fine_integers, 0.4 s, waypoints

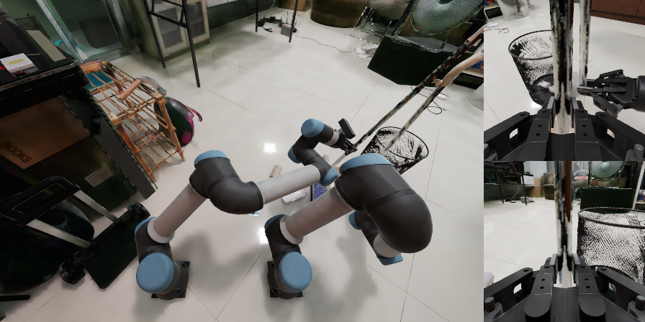R 441 -707 261, 93 -33 -19, -33 -94 2, 17. L 482 -574 361, 10 -86 -50, -100 -7 -7, 18. Camera -95 -45 980, 62 -2 -78, -1 -100 2
44078,-70685,26056,22289,-3535,18390,1740,48197,-57368,36103,16328,-15817,10171,1779

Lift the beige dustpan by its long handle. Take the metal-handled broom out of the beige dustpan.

43046,-70392,26187,22277,-3511,18391,2,47261,-56614,37761,16314,-15649,10335,7
